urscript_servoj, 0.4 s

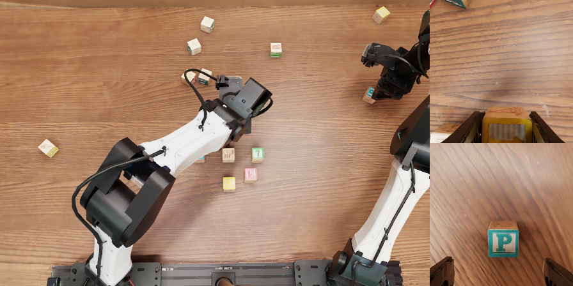R joints -22 142 131 -81 -11 -82, 455 -402 75, 7 16 -98, 87 -49 -2, 65. L joints -41 115 78 -31 -20 -38, 380 -9 68, 49 0 -87, 0 -100 0, 30. Camera 16 33 895, 33 -1 -94, -1 -100 1
servoj([-0.3894, 2.4763, 2.2905, -1.4090, -0.1848, -1.4285]) # right
rq_move(80) # right
servoj([-0.7190, 2.0084, 1.3621, -0.5391, -0.3499, -0.6626]) # left
rq_move(175) # left

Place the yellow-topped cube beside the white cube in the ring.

servoj([-0.3894, 2.4763, 2.2895, -1.4089, -0.1848, -1.4285]) # right
rq_move(77) # right
servoj([-0.7217, 2.0718, 1.2719, -0.4043, -0.3547, -0.6614]) # left
rq_move(205) # left
